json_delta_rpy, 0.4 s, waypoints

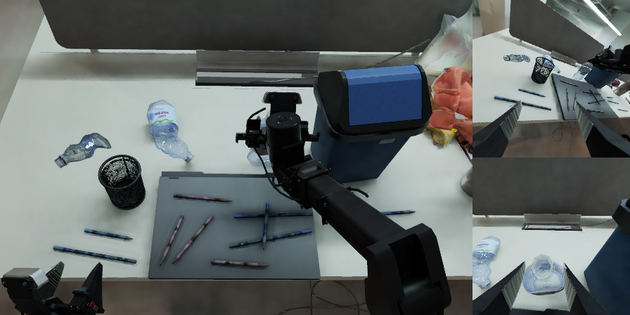R 581 -74 163, 91 11 -40, 9 -99 -6, 56. L 236 273 129, 96 -20 -18, -11 -91 40, 88. Camera -4 -2 856, 57 0 -82, 5 -100 3

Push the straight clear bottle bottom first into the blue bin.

{"right": {"position": {"x": 1.2, "y": 1.5, "z": 0.8}, "rotation": {"roll": 0.1, "pitch": -0.9, "yaw": 0.5}}}
